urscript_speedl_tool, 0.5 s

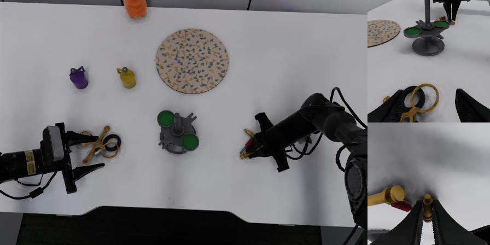R 175 856 201, -48 86 -17, 33 -1 -95, 9. L -208 804 188, 87 42 26, 27 2 -96, 60. Camera 872, 0 95 31, 100 0 0

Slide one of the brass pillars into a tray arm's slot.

speedl(in_tool([-0.037, 0.001, -0.063, -0.01, 0.00, 0.00]), a=5) # right
rq_move(255) # right
speedl(in_tool([0.000, 0.000, 0.000, 0.00, 0.00, 0.00]), a=5) # left
rq_move(100) # left
